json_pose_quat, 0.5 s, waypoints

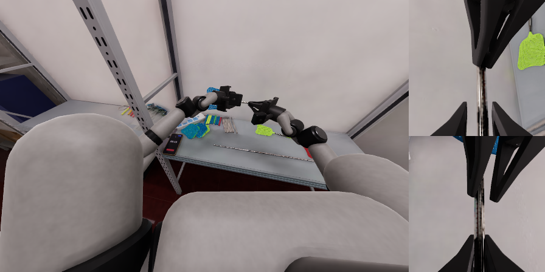R 531 -149 257, 77 63 -6, 9 -2 100, 8. L 547 -93 263, 31 -90 -30, -47 13 -87, 20. Base. Camera 64 62 530, 70 1 -72, 0 -100 -1
{"right": {"position": [0.531, -0.149, 0.257], "rotation": [0.272, 0.334, 0.647, 0.630], "gripper": 0.008}, "left": {"position": [0.547, -0.093, 0.263], "rotation": [0.023, 0.296, -0.751, 0.591], "gripper": 0.020}, "base": [0.000, 0.000, 0.000]}

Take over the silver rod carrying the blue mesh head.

{"right": {"rotation": [0.272, 0.336, 0.645, 0.630], "gripper": 0.000}, "left": {"position": [0.549, -0.090, 0.261]}}
